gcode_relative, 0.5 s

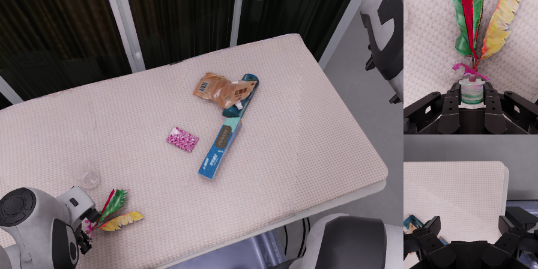R 335 -494 330, 0 0 -100, -100 1 0, 85. L 319 266 41, 0 0 -100, -89 -45 0, 27. Camera 98 13 893, 41 -15 -90, -35 -94 0

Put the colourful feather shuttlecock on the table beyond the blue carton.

T1 G91 G1 X0.0 Y0.0 Z0.0 A0.0 B0.0 C0.0 S84.8
T2 G91 G1 X5.3 Y-108.8 Z52.7 A0.0 B-0.1 C6.6 S0.8
